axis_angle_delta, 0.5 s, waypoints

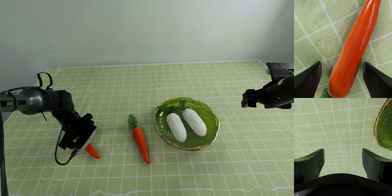R 325 -329 163, 45 -5 -89, 10 99 -1, 63. L 291 277 18, 0 0 -100, -91 42 -1, 64. Camera -2 16 535, 70 2 -71, -1 -100 -4

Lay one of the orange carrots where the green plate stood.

right position: -0.2 -1.3 0.6; rotation: -0.02 -0.63 -0.78 3.1; gripper: 6.4
left position: 0.0 0.0 0.0; rotation: -0.51 -0.30 0.80 0.2; gripper: 6.5
